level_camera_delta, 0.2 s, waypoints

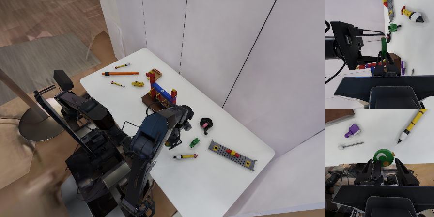R 26 781 345, -14 99 1, 51 9 -85, 63. L 8 790 354, 94 11 31, -12 99 2, 10. Camera 900, 0 82 57, 100 0 0

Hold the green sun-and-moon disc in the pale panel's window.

R502490499500500499501 L500500500500500500490
